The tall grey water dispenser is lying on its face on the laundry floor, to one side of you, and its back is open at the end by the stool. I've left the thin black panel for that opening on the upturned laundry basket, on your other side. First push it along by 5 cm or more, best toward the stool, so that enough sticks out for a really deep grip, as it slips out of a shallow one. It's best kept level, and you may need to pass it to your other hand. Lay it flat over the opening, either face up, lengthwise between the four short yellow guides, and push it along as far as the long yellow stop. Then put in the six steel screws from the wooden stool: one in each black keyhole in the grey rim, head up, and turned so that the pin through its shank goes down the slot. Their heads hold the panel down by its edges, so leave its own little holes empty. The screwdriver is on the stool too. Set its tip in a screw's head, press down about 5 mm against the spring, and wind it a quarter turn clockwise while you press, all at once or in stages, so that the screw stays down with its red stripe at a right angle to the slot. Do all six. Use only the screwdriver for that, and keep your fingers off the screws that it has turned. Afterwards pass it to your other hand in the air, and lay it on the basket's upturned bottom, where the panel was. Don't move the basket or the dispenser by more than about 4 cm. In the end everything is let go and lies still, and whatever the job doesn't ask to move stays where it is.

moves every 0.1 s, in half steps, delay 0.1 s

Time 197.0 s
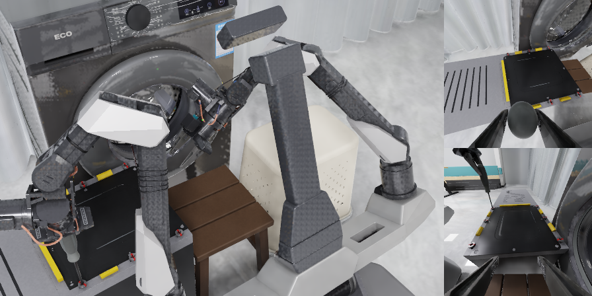C542 R469748508433563460449500586050 L418726429487590541595499531032

L495504495501552494490
L495504495501552496490
L495504495501554496490
L494504497500556498490
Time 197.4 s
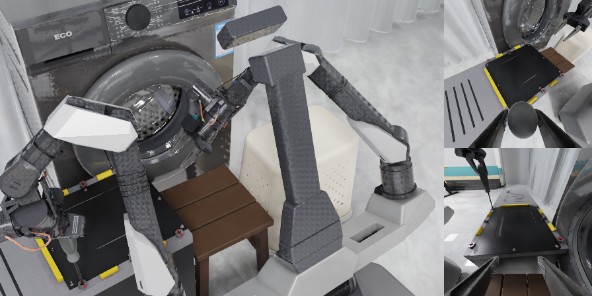C542 R469748508433563460449500586050 L418726429505590544600498492032

L494504497498532498490
L494504499498510498490
L496502499
L494498499
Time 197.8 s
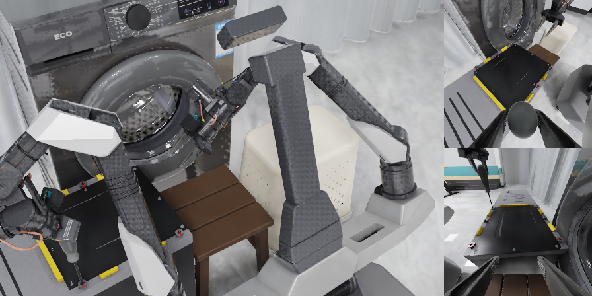C542 R469748508433563460449500586050 L417726429514589543596497474032

L494494499500502502490
L496490499
L496482498
L496476498
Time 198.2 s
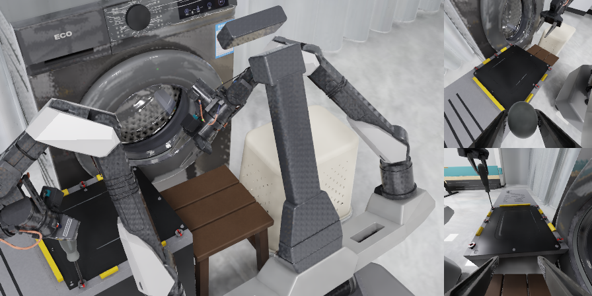C542 R469748508433563460449500586050 L418725429515589543596497473032

L487462506
L474448517497502508490
L471454519497502510490
L474468517497502508490
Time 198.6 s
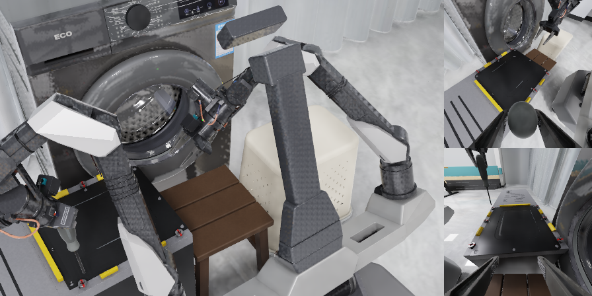C542 R469748508433563460449500586050 L418719431517588544597494475032

L483486510497504506490
L487494504499504506490
L490500499499502506490
L490500499497502506490
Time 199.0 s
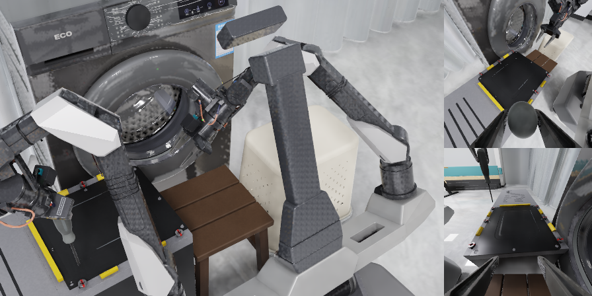C542 R469748508433563460449500586050 L416715434516589544597495475032

L488500496497504506490
L488500496497504506490
L492500499
L496500499
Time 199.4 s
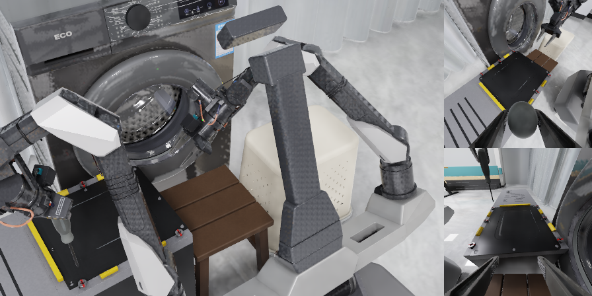C542 R469748508433563460449500586050 L415715433515589543596496474032

hold
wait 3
R510492503498500502500 L509498511502502498490
R517484506 L519498523504506497490
R532468514494500501500 L539498539507510491490
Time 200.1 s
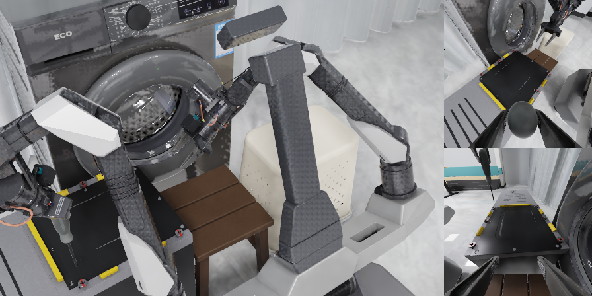C542 R470748507434563459448501586050 L415715434516589543596497472032

R542454521490502503500 L552496551510512487490
R543452526490502503500 L556496554510514487490
R547452524490502503500 L556496554508514487490
R549450524490502503500 L557496556510516485490
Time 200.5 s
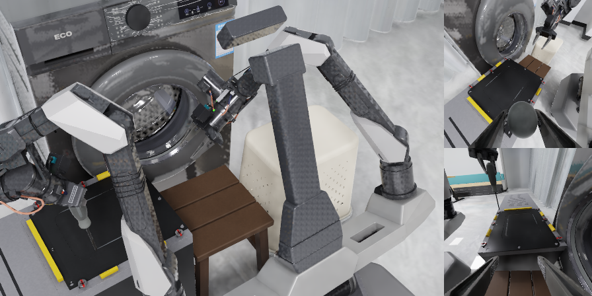C542 R477741510433559455448506585050 L424714444525585546593492465032

R553448525488502502500 L559496558510518485490
R534462520494502503500 L540498537507512491490
R536464519492502501500 L540498537507512491490
R544460516488500502500 L547498544507512489490
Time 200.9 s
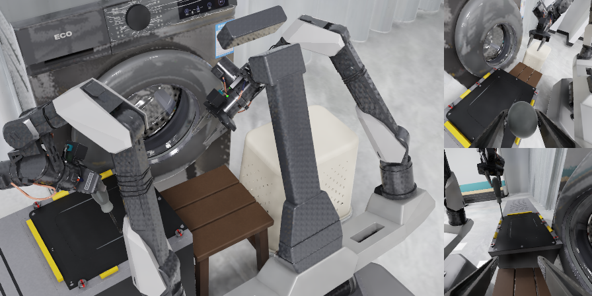C542 R485733513432555451448511585050 L432714453536580548589487456032

R554452523486502502500 L559496556510516487490
R534462520492502503500 L542496536507512491490
R534462518492502501500 L542496536509514491490
R544460516488500502500 L547498544508512487490
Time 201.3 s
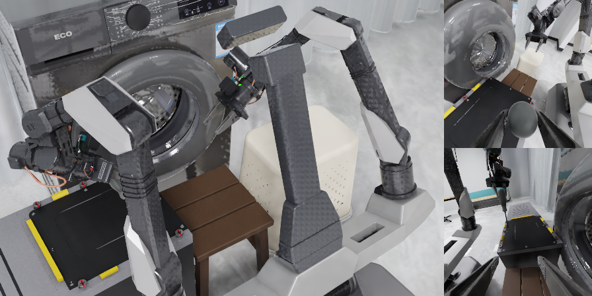C542 R493726516432550446447518583050 L440713462544575548584483449032

R552452521486502502500 L560496554510518485490
R534464516492504503500 L542496536509514491490
R523470507492502503500 L542496536509512491490
R522472499488500502500 L547498544507512489490
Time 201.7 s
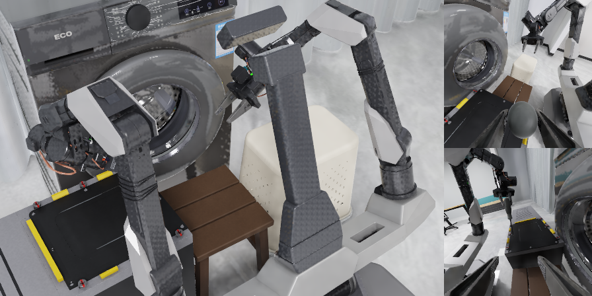C542 R500719518431544442447524582050 L448713470553569548579480442032

R526472499486500500500 L560496552510518487490
R518478500492502501500 L540498533507514491490
R504494497 L540498533507514489490
R493504493 L547498544508512487490
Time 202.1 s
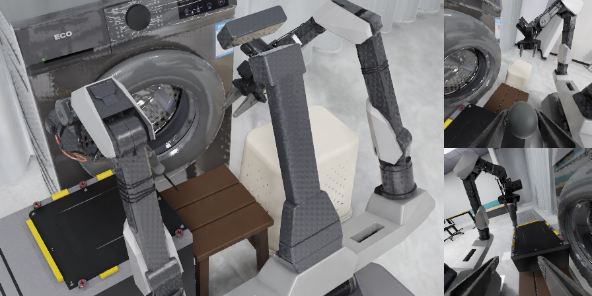C542 R503715517431539440447529580050 L456712479561563547573478435032

R487508488 L558498554510516485490
R491508491 L540498533507512491490
R497508494 L540500533505512491490
R500504498 L547498544507514489490
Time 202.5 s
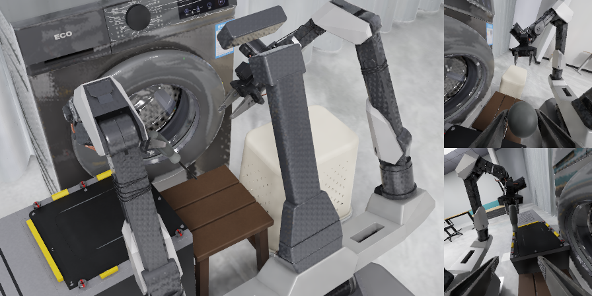C542 R502715516430539440447529580050 L465711487569556545566476429032

L555498555510516485490
L538500537507512489490
L532500530505510493490
L532498532505510493490
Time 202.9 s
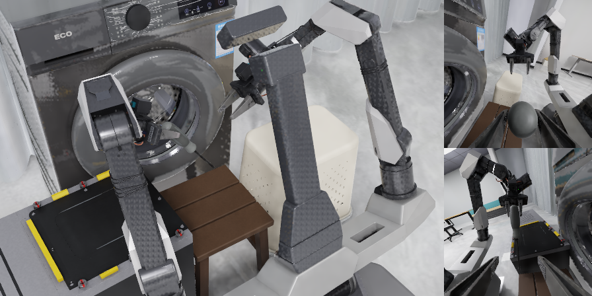C542 R502716516430539440447529580050 L473711495576549542558475423032

L534496533507510491490
L527500528505508493490
L522500521505506495490
L518498518505506495490
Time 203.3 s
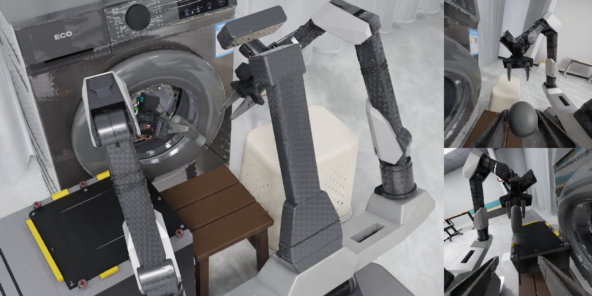C542 R502716516430539440447529580050 L478711501581544539553476419032

L514498514503504494490
L513498512
L513500512502504496490
L513498512502506496490
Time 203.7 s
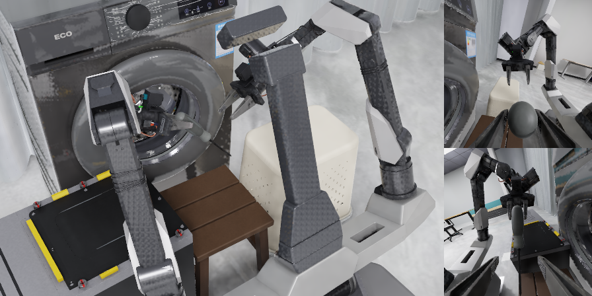C542 R502716516430539440447529580050 L480711503582542538551475417032

L513500512502504496490
L509500507
L506498503
hold
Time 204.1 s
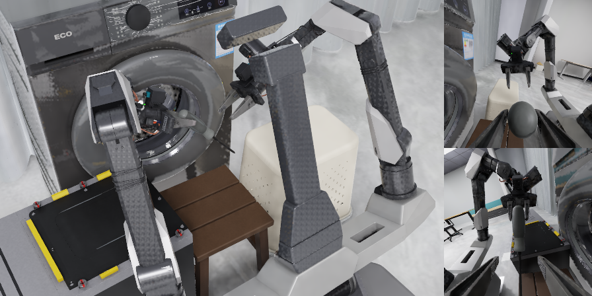C542 R502716516430539440447529580050 L482711505584540537549476416032

hold
R483506488500498502500
R465512473
R456518464502494502500
R454518462502494502500
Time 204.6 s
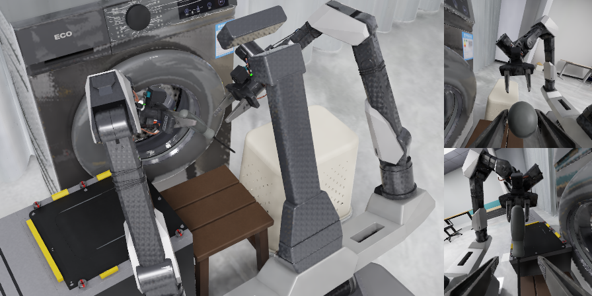C542 R498717513430539440447529580050 L482710505584540537549476416032

R461516471
R467510476
R474510483
R478508483
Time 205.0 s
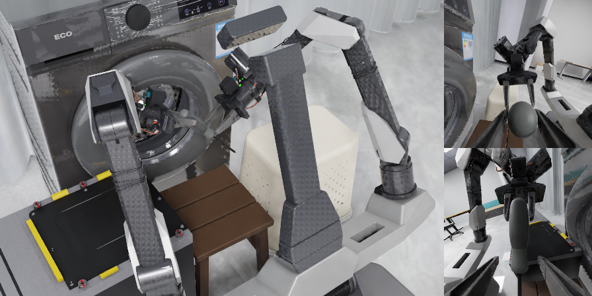C542 R492721507432539438445529579050 L482710505584540537549476416032

R487504490500498502460
R492500497500498502460
R496496503502500502463
R496494501500500502476
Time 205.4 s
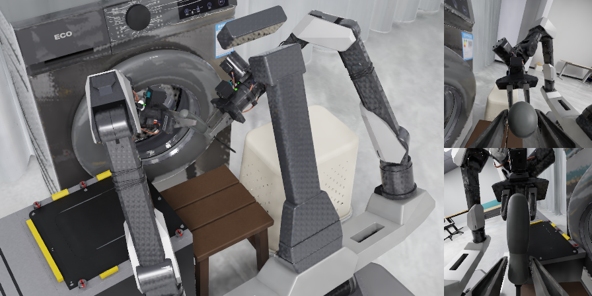C542 R490722506432539438445529579025 L482710505584539537549475416032

R496494501500500502476
R498494502502500502477
R498496502
R498496502
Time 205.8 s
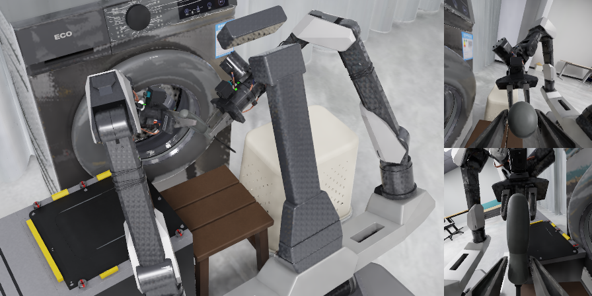C542 R490722506432539438445529579025 L482710505584539537549475416032

R498496502
R498496502
R498496500 L498502500500500500527
L500502500500500500527
L500502500500500500523
L498500498500500500505
hold
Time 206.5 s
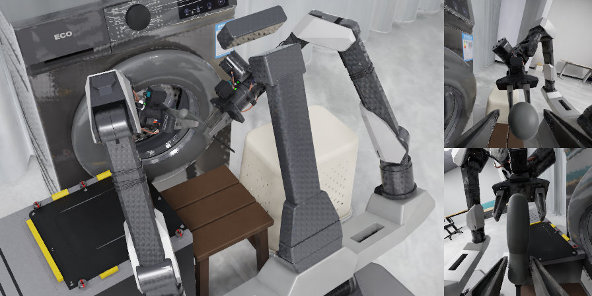C542 R489722506432539438445528579025 L482710505584539537549476416058

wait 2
L492498497
L487494494
L469488488
L456482484
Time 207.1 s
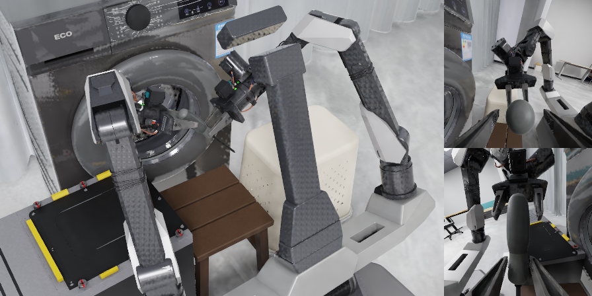C542 R489722506432539438445528579025 L481709504585539536547476415058

R511504509500504498490 L447478485
R522508517501508494490 L449478487
R548512538502518488490 L463488491
R567516557502526482490 L476496497
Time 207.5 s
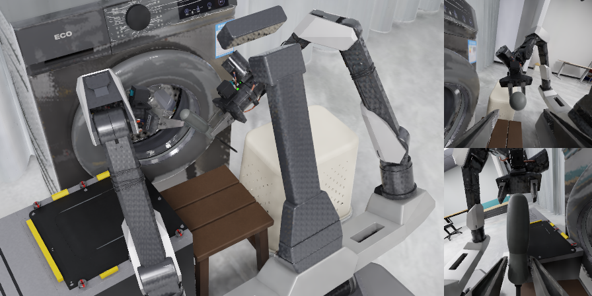C542 R492723507431541440448529580025 L473705500585539536547477415058

R582518571505534478490 L488498498
R585518573507538479490 L494498501
R589518574507540477490
R591520574505540474490
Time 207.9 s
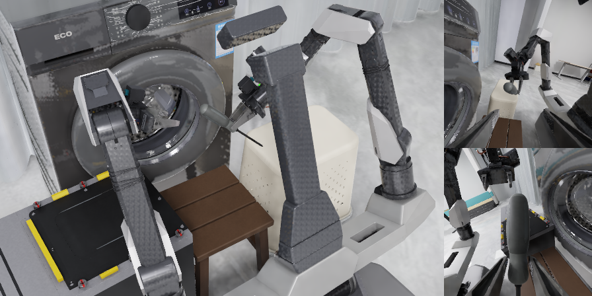C542 R506728520427554458472533590025 L471705500584539537548476415058

R589520574505542474490
R592524572506544472490
R592526570506544472490
R592526570506544470490
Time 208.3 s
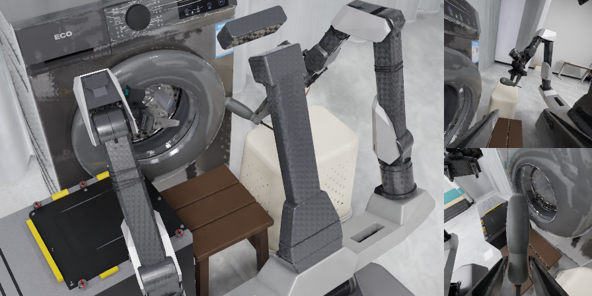C542 R524733533430568480505533594025 L471705500584539537548476415058

R590530570506546470490
R590530570508546471490
R590534568506546469490
R588536566506548469490
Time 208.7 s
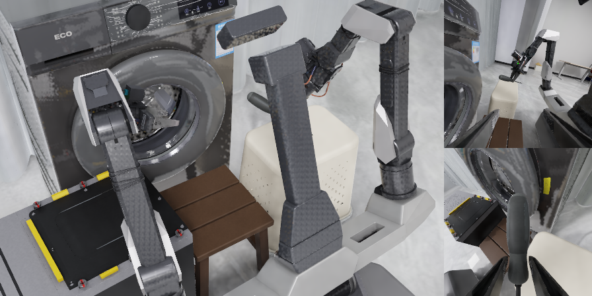C542 R541740547443582503540524589025 L471705500584539537548476416058

R585542563506546469490
R585550561504546468490
R579564557502542472490
R576576552501538474490
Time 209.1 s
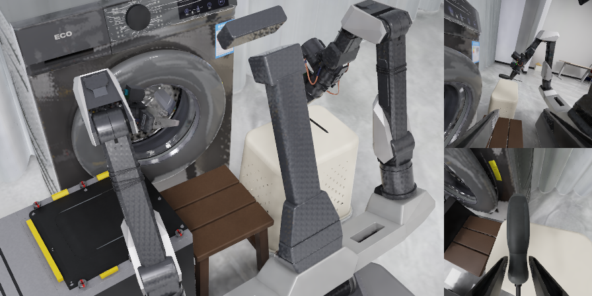C542 R555746558462590521566511574025 L471705500584539537548476416058

R553592529498524482490
R529602510497510490490
R513586494495504495490
R507562489494502497490
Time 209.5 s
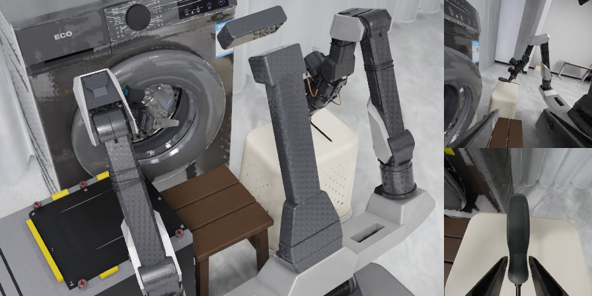C542 R564763566476593528578501562025 L471705500584539537548476416058

R503530492
R502512496
R502504496
hold
